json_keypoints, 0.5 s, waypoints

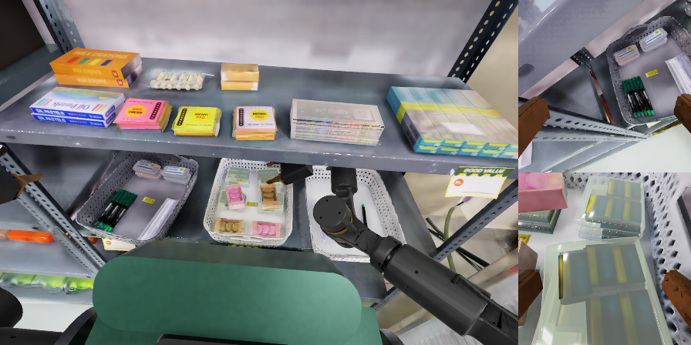R 593 -34 62, -1 77 -64, 100 6 6, 72. L 293 456 344, 79 0 -61, -33 -85 -42, 72. Camera -15 -17 697, 69 2 -72, 7 -100 4
{"right": {"points": [594.3, -126.7, 139.0, 547.7, -37.3, 59.3, 638.9, -31.5, 65.2]}, "left": {"points": [197.7, 456.2, 417.5, 277.7, 417.1, 324.9, 307.8, 494.9, 363.8]}}

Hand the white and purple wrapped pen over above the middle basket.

{"right": {"points": [584.3, -141.2, 131.9, 541.8, -26.2, 93.4, 633.6, -27.4, 98.1]}, "left": {"points": [197.5, 454.5, 419.3, 277.7, 415.3, 326.8, 307.8, 493.0, 365.7]}}
